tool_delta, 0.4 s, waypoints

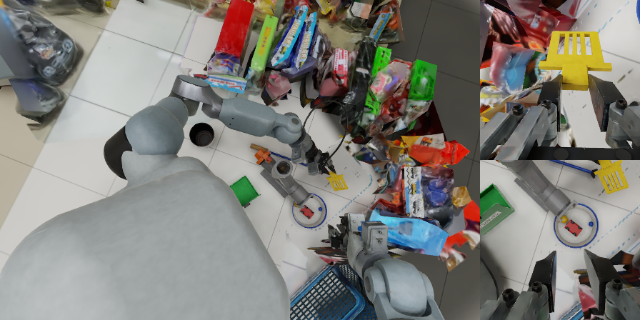R 279 758 -74, 0 97 26, 100 0 1, 27. L 371 997 114, 70 57 -44, -68 72 -15, 24. Camera 1191, 0 99 16, 100 0 0

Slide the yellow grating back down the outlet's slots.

R500500500500500500501 L555516517486510549476
